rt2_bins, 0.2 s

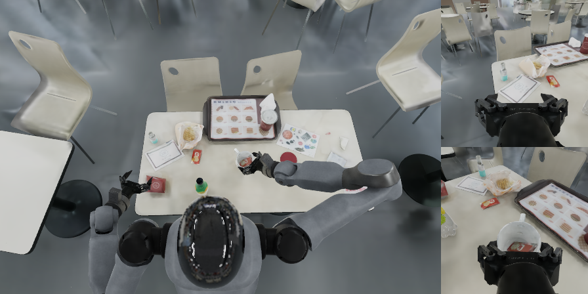R 396 -136 97, 43 50 -75, 76 -65 1, 91. L 300 347 174, 78 -22 -59, -28 -96 -1, 102. Camera -18 -14 1363, 36 0 -93, 1 -100 1

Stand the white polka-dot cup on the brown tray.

0 127 128 127 128 129 128 128 128 128 128 128 128 128 0
